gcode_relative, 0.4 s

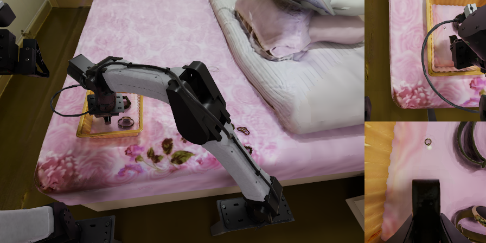R 361 185 63, 29 24 -92, 19 -96 -19, 21. L 273 288 313, 46 -2 -89, -2 -100 2, 98. Camera -68 14 569, 59 -14 -80, -14 -99 7

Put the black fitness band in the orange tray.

T1 G91 G1 X2.2 Y3.5 Z-17.3 A0.6 B-0.5 C-0.2 S16.9
T2 G91 G1 X0.0 Y0.0 Z0.0 A0.0 B0.0 C0.0 S98.2
